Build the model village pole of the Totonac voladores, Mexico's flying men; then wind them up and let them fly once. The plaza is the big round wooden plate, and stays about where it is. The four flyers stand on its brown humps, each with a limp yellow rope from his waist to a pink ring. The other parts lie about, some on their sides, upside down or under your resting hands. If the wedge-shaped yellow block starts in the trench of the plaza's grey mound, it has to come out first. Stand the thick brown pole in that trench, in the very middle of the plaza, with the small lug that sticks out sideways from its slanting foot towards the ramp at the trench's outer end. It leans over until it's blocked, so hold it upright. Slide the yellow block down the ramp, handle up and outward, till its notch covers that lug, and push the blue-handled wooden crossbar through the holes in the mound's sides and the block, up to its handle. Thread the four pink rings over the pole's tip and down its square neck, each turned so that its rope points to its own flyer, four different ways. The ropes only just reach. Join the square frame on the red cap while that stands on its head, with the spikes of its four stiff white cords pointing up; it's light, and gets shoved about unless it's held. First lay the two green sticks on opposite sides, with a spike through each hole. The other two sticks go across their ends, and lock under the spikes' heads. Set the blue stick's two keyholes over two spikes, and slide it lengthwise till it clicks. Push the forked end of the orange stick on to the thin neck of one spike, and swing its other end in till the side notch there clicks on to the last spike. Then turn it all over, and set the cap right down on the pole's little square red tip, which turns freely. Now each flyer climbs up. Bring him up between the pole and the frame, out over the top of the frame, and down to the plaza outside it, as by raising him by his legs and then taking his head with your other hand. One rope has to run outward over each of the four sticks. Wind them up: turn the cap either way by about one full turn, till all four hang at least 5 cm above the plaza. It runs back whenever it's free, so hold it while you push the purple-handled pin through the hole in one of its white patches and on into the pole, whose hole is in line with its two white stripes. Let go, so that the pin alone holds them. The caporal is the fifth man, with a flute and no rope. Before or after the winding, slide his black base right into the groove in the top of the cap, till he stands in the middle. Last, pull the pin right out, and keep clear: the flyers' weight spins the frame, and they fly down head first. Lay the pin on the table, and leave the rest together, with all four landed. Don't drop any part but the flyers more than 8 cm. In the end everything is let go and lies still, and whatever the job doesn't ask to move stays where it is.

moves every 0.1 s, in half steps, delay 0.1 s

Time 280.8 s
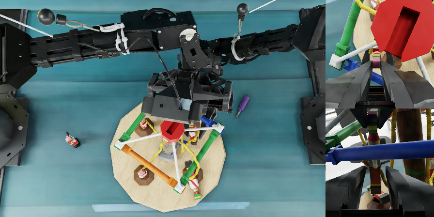C574 R516660277480495402405524519024 L512642281512587453405524520008

R512504559497514496500 L471434516502504483500
R514506567497520494500 L466438516504506484500
R517506561497520494500 L469440515504506484500
R531486544504526500500 L466436516502506483500
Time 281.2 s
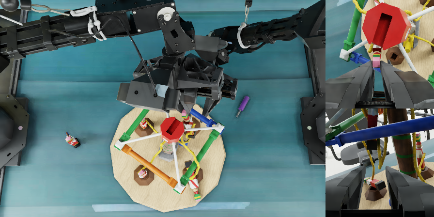C574 R517661288471494405407526527024 L507631283520586454409533524008

R541462520512532507500 L464430517503506481500
R548438503520536513500 L467442514501506485500
R549430497521536516500 L474460511501504489500
R551432494521536516500 L484480512505502491500
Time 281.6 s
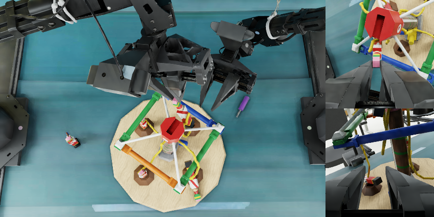C574 R524655293453500412414521546024 L503620286527585454414543528008

R549434493521536516500 L490490510507502490500
R543442492524534515500 L499506518520502484500
R536448492525534516500 L508522523529500477500
R518462487528530515500 L513528523535500473500
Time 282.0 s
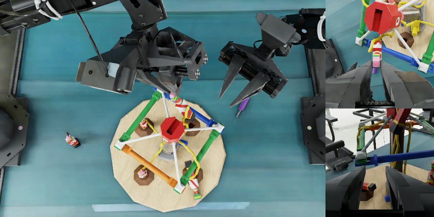C574 R531644292435506424424505565024 L502618288534585460418548532008

R505474487530528516500 L515530519535502473500
R493484483530526516500 L516532518537502474500
R487486477531522514500 L517532518538502473500
R486486476531522514500 L517540523519492485500
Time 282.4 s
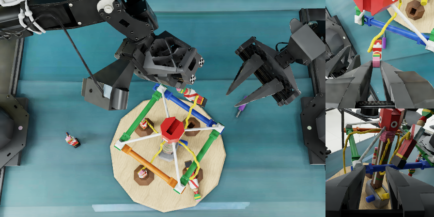C574 R532638291422512439438483576024 L505623293549584478427553542008

R484486475533522515500 L517548523501484498500
R483486477533522515500 L513548523483478511500
R482486474532520513500 L512552520473478520500
R479484472533520511500 L511546522469478524500
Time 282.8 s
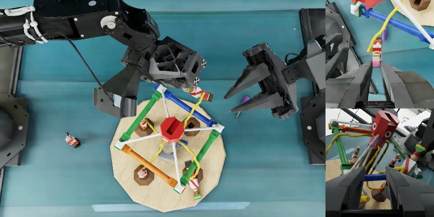C574 R529634288413515453451459577024 L508629295552584481424555535008

R477482471533520511500 L514536521467478523500
R475480466533520506500 L512532520468478521500
R472478464532520504500 L511534517466478520500
R467468460532520495500 L512534516466478520500
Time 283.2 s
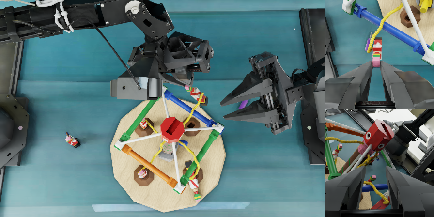C574 R525630283407518468464439570024 L510634297543585471414549514008

R460460456531520489500 L511534517466478520500
R459456455530522482500 L513532518468478521500
R462458466525522488500 L511530517468478521500
R471470470520514484500 L508522511479486514500
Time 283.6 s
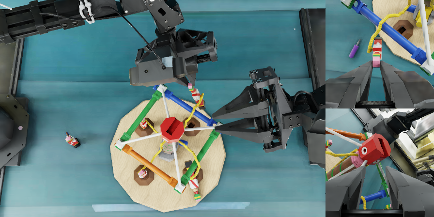C574 R520624276405529484468428561024 L512639300537583459408538493008

R471472470518514476500 L507520513477486513500
R466472461516518466500 L509524512473484517500
R469474444508516459500 L510530515469480520500
R471470448510516460500 L512536520466478520500
